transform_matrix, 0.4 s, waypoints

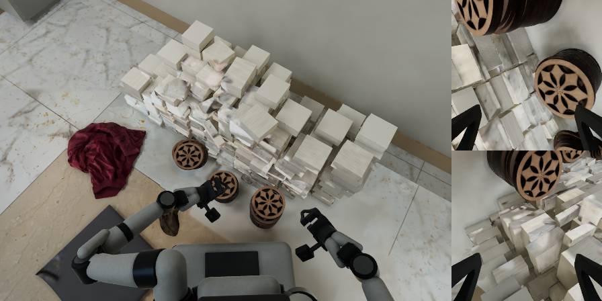R 227 -262 382, 55 17 -82, 57 64 51, 89. L 379 48 232, 28 -62 -73, -29 67 -68, 89. Camera 44 42 1382, 41 -2 -91, -2 -100 1
right matrix: -0.609 0.575 0.547 0.227 0.753 0.636 0.169 -0.262 -0.251 0.515 -0.820 0.382; gripper: 0.089
left matrix: -0.916 -0.289 0.279 0.379 -0.402 0.670 -0.625 0.048 -0.007 -0.684 -0.729 0.232; gripper: 0.089

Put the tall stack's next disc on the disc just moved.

right matrix: -0.610 0.575 0.546 0.227 0.752 0.636 0.171 -0.262 -0.249 0.515 -0.820 0.382; gripper: 0.090
left matrix: -0.934 -0.293 0.202 0.318 -0.356 0.772 -0.527 -0.082 -0.001 -0.564 -0.826 0.232; gripper: 0.090
